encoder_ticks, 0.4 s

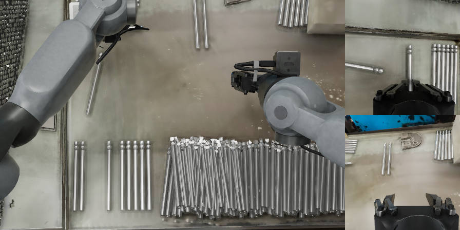R joints 43 31 -93 109 134 -17 44, 559 -225 115, 53 9 -84, 3 -100 -9, 70. L joints -6 -82 39 -42 -148 -33 -68, 716 86 23, 32 10 -94, 95 2 32, 10. Camera 112 -49 1229, 31 -1 -95, -2 -100 0
2533,2400,993,3292,3568,1858,2543,70,1975,1116,2489,1571,359,1672,1270,10

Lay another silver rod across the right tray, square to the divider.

2533,2400,993,3292,3568,1858,2543,70,1987,1108,2466,1581,377,1679,1271,0
